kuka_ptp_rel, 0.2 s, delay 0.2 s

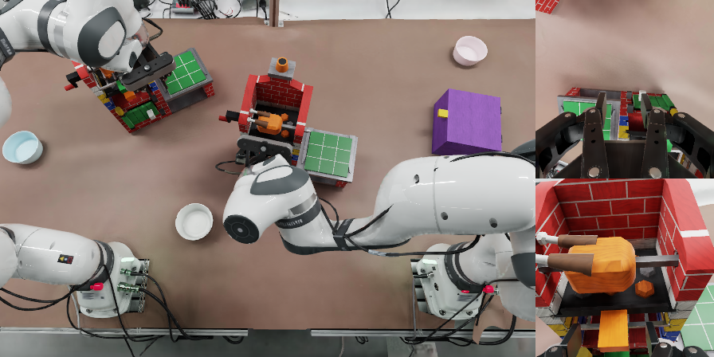R joints 79 16 -1 -111 -56 113 120, 294 30 260, 75 -15 -64, -20 -98 -1, 67. L joints -10 -13 -13 -127 -3 114 124, 444 337 321, 0 0 -100, -56 83 0, 41. Camera -68 31 1063, 32 0 -95, 1 -100 0

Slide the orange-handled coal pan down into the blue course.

R: PTP_REL {A1 0.02, A2 0.12, A3 -0.05, A4 0.03, A5 -0.17, A6 0.02, A7 0.08}
R: GRIP(62.5)
L: GRIP(40.8)
